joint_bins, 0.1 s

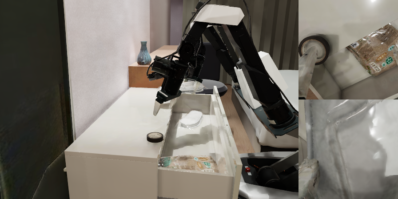R joints 50 92 -40 -12 -26 -7, 270 -106 342, 32 26 -91, 64 -77 0, 82. L joints 9 85 -60 14 -20 35, 377 329 378, 33 -21 -92, -53 -85 1, 100. Camera 321 1316 699, 11 -95 -28, -99 -11 -1

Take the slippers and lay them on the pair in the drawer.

130 128 129 127 123 137 102 134 134 121 132 128 126 254
